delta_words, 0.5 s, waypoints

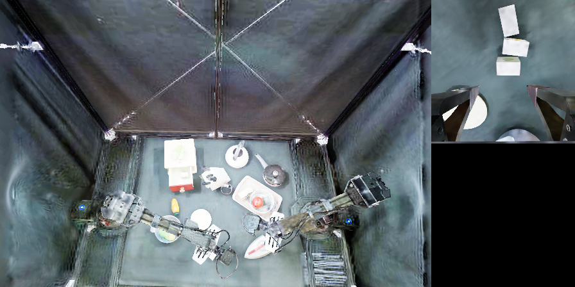R 247 1107 132, 0 100 0, -33 0 -95, 53. L -25 1159 99, 0 100 1, -53 1 -85, 60. Camera 1242, 1 89 45, 100 -1 0

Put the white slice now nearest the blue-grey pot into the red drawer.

R right 0 close 1 L right 10 down 38 near 14 tipright 2 open 1
